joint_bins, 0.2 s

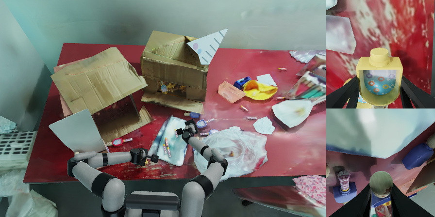R joints -49 30 -69 -73 -47 35 -49, 594 -236 73, 51 -35 -78, 84 38 38, 23. L joints -53 49 -84 -123 -9 57 -51, 322 111 74, 0 -1 -100, -99 14 0, 50. Camera -98 -38 1332, 55 2 -83, 6 -100 1

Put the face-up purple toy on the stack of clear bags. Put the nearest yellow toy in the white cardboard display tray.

128 128 128 128 128 128 128 36 128 128 128 128 128 128 128 102
